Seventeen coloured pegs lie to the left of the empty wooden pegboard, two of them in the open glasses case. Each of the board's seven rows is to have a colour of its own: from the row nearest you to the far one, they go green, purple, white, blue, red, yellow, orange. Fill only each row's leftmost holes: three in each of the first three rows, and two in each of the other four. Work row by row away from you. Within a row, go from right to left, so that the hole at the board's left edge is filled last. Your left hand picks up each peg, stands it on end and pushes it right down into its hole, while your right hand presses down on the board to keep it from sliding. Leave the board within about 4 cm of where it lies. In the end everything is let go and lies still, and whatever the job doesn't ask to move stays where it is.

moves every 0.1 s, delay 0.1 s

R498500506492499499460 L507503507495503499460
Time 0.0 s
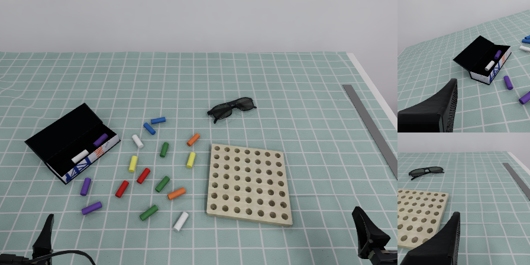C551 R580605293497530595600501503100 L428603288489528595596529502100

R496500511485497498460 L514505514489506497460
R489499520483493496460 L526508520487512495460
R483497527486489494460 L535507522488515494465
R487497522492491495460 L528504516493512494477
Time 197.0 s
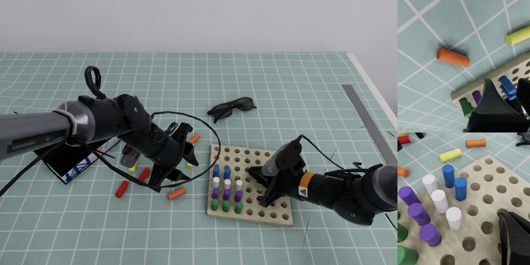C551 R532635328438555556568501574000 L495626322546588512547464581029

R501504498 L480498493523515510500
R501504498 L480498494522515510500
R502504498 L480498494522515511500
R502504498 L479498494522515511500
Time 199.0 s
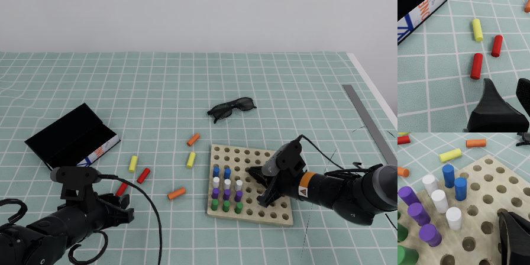C551 R532635328438555556568501574000 L459628308524570567597482484029

R501504498 L492498499509508508500
R501504499 L494499500508507507500
R502504498 L495501501507507507500
R501504498 L495502501507508508500
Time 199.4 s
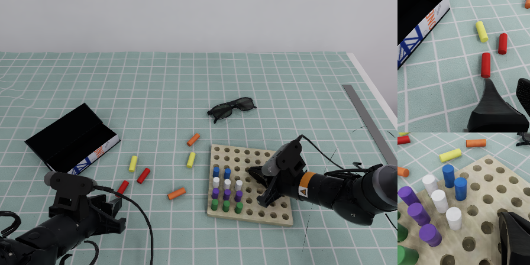C551 R532635328438555556568501574000 L456629307523566571597492476029

R501504498 L495504500506508508500
R502504498 L496504500506507507500
R501504498 L499503500504505504500
R501504498 L500501501502503502500
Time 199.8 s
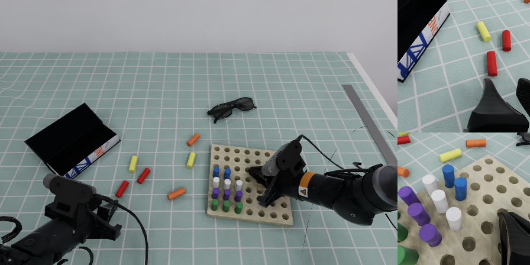C551 R532635328438555556568501574000 L454630307523564573595501470029

R502504498 L501500501
R502504498
R501504498
R502504499
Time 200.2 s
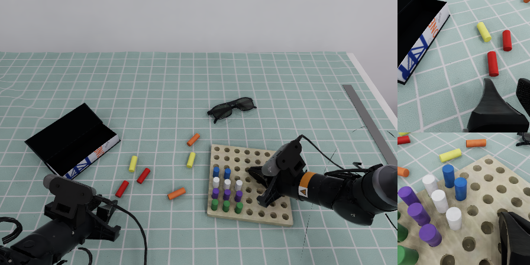C551 R532635328438555556568501574000 L454630307523564573595501469029

R502504498
R501504498
R501504499
R502504498
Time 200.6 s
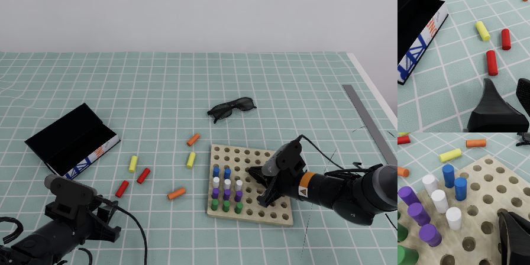C551 R532635328438555556568501574000 L454630307524564573595501468029

R501504498
R502504498 L504504511
R502504498 L507509522500501500500
R501504498 L509512528
R502504498 L510513529500501499500
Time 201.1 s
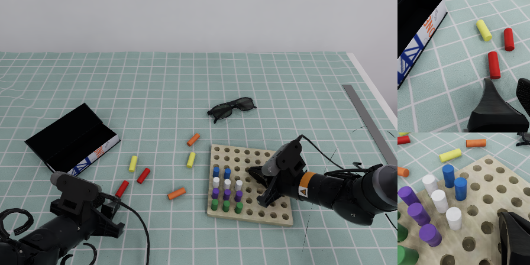C551 R532635328438555556568501574000 L455633311524565572595501467029

R502504498 L508513521
R501504498 L505512515499501500500
R501504498 L503507508
R502504498 L502502505
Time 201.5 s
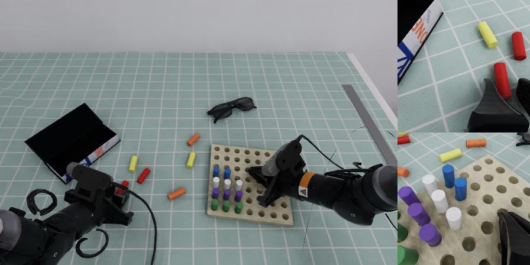C551 R532635328438555556568501574000 L457638316525567570594501466029

R501504498 L501499503
R501504498 L501499502
R501504498 L501499501500500500470
R501504498 L501499501500500500470
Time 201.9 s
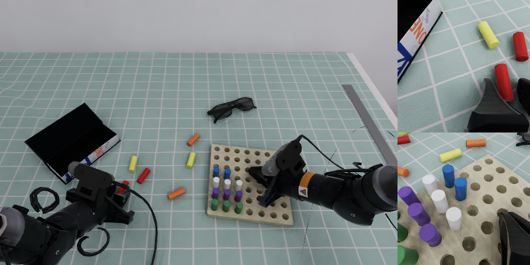C551 R532635328438555556568501574000 L457638317525566571594501466016

R501504498 L500499501500500500484
R501504498 L500499501500500500489
R501504498 L500500500500500500489
R501504498 L500500500500500500489
R501504498 L501492498499498497490
R501504498 L503484497499495494490
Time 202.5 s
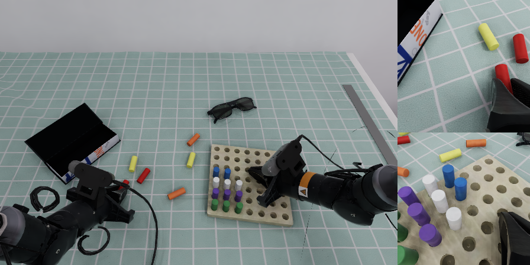C551 R532635328438555556568501574000 L457637317525566571594501466011

R501504498 L511481500495491489490
R501504498 L518483503491488485490
R501504498 L524486505488485482490
R501504498 L526487506486484482490
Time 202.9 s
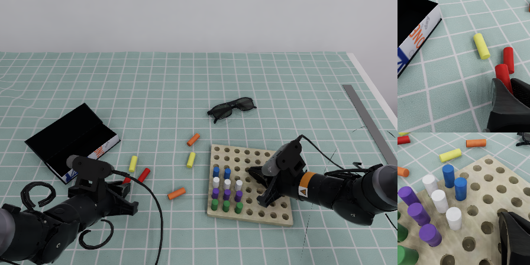C551 R532635328438555556568501574000 L462632318526568569596486476011

R501504498 L527489506485484482490
R501504498 L528489506484485483490
R501504498 L528490506483485483490
R501504498 L528490506483485484490
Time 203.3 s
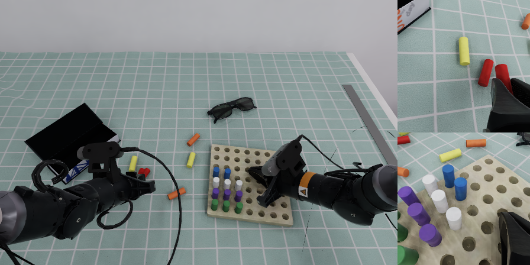C551 R532635328438555556568501574000 L471629321528574562594467496011

R501504498 L528491505483484485490
R501504498 L528494504482485486490
R501504498 L528496504481485487490
R501504498 L528497504480485487490
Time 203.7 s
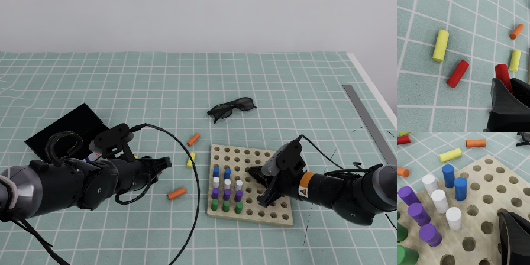C551 R532635328438555556568501574000 L479625324531579553587454518011

R501504498 L528497503480484487490
R501504498 L528497503480484488490
R501504498 L528497502479485488490
R501504498 L528497503479485489490
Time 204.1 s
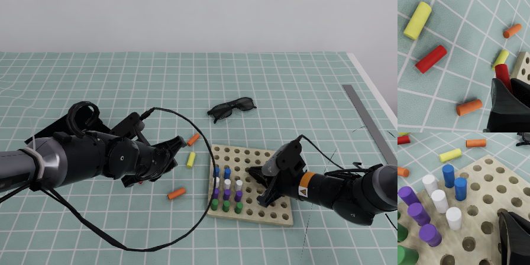C551 R532635328438555556568501574000 L488623327533584542575449543011

R501504498 L528497502479485489490
R501504498 L528497502479485490490
R502504498 L528497502478485490490
R501504498 L529497501478486490490
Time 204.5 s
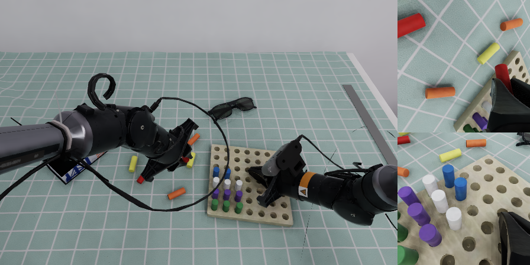C551 R532635328438555556568501574000 L496622330537588530560453564011

R501504498 L529497501477486491490
R502504498 L528498500477486492490
R502504498 L528498500476487492490
R501504498 L527499500476487492490
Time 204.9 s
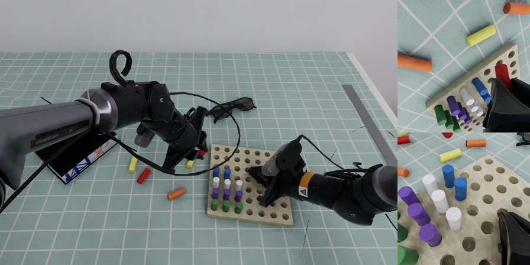C551 R532635328438555556568501574000 L505621332542590516545465582011

R501504498 L526499500476487493490
R502504499 L525500500475487494490
R501504498 L522502499475488495490
R501504498 L518504497474489496490
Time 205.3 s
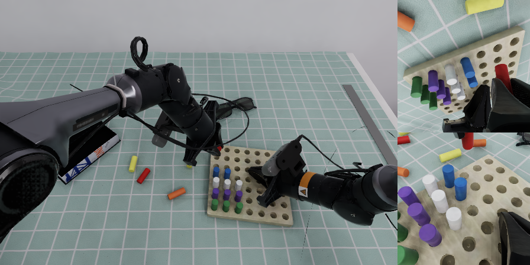C551 R532635328438555556568501574000 L513621334547588500532483593011

R502504498 L511503496481492497490
R501504498 L506501496489495498490
R501504498 L503500496495498499490
R502504498 L502500498497499499490
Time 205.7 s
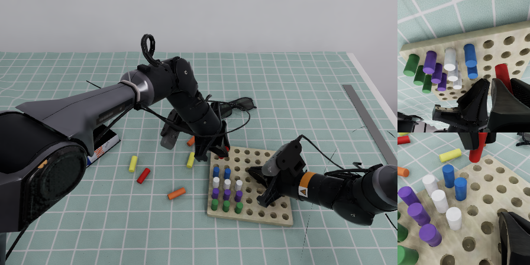C551 R532635328438555556568501574000 L516622334549587491525496597011

R501504498 L504504497
R501504498 L505507496
R502504498 L506508495
R501504498 L505506496
